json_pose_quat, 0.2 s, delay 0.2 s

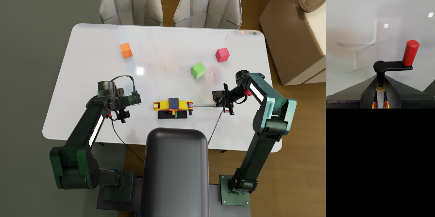R 389 -224 71, -12 44 -89, -99 -6 10, 12. L 352 248 152, 37 -18 -91, 91 27 32, 63. Camera 46 49 949, 34 2 -94, 3 -100 -1
{"right": {"position": [0.389, -0.224, 0.071], "rotation": [0.119, -0.699, 0.676, 0.200], "gripper": 0.012}, "left": {"position": [0.352, 0.248, 0.152], "rotation": [0.209, 0.602, 0.770, 0.043], "gripper": 0.063}}

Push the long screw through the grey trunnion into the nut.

{"right": {"position": [0.388, -0.162, 0.074], "rotation": [0.131, -0.698, 0.677, 0.194], "gripper": 0.000}, "left": {"gripper": 0.064}}
